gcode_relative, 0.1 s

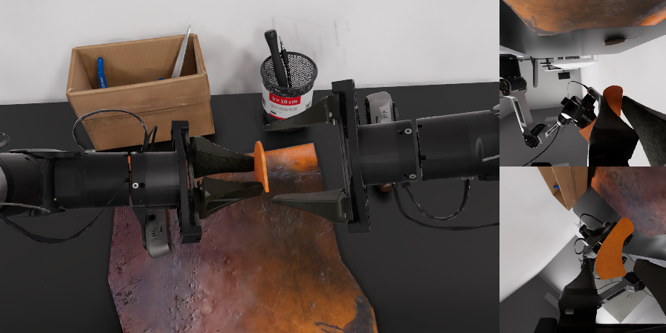R 325 -6 209, 15 94 -29, -70 -10 -70, 67. L 347 29 159, 15 -97 -21, 99 13 9, 28. Camera 40 30 575, 61 -1 -79, -4 -100 -2

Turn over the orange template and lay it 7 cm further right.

T1 G91 G1 X0.5 Y3.7 Z-1.4 A0.0 B0.0 C0.0 S66.9
T2 G91 G1 X0.0 Y0.0 Z0.0 A0.0 B0.0 C0.0 S23.6
